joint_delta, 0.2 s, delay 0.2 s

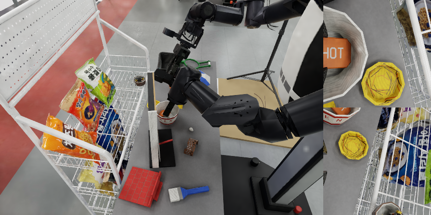R joints -31 -51 21 -97 -81 72 -10, 514 -257 132, 43 38 -82, 33 -91 -25, 24. L joints -60 6 -73 -64 114 44 65, 496 -77 47, 30 -9 -95, -29 -96 0, 44. Camera 433 588 763, 9 -69 -71, -99 -13 -1

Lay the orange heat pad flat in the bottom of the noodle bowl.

R500500500500500500500501 L498499499500500503498515
